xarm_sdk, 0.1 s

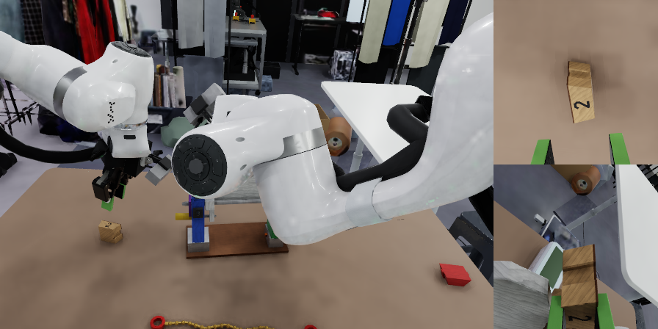R 519 -30 282, 90 -24 -36, 12 -66 74, 23. L 528 284 127, 7 24 -97, -97 26 0, 42. Camera -115 16 593, 87 -3 -49, -1 -100 6
right.set_servo_cartesian([518.7, -29.6, 282.4, 115.9, -34.1, 59.8])
right.set_gripper_position(224)
left.set_servo_cartesian([528.3, 284.2, 126.7, -179.7, 14.7, -104.8])
left.set_gripper_position(408)

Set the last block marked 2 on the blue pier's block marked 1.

right.set_servo_cartesian([515.7, -29.6, 277.2, 115.5, -35.5, 59.6])
right.set_gripper_position(0)
left.set_servo_cartesian([528.3, 284.1, 126.7, -179.8, 14.7, -104.7])
left.set_gripper_position(409)
